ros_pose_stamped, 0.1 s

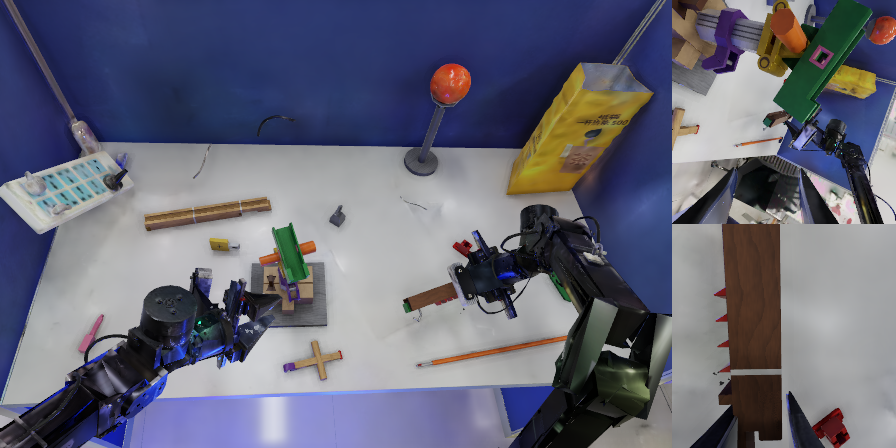R 363 -334 67, 15 39 -91, 91 31 28, 26. L 269 39 188, 50 -75 -44, 41 -24 88, 39. Camera -2 9 853, 54 -10 -84, -6 -99 8
right_pose: {position: {x: 0.3628, y: -0.3336, z: 0.0668}, orientation: {x: -0.550, y: -0.808, z: -0.206, w: 0.048}}
right_gripper: {position: 0.0258}
left_pose: {position: {x: 0.2692, y: 0.0385, z: 0.1880}, orientation: {x: 0.780, y: 0.332, z: 0.100, w: 0.521}}
left_gripper: {position: 0.0388}

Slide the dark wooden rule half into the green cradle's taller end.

right_pose: {position: {x: 0.3713, y: -0.2745, z: 0.0889}, orientation: {x: -0.465, y: -0.833, z: -0.299, w: 0.011}}
right_gripper: {position: 0.0154}
left_pose: {position: {x: 0.2557, y: 0.0189, z: 0.1862}, orientation: {x: 0.844, y: 0.215, z: 0.180, w: 0.458}}
left_gripper: {position: 0.0399}
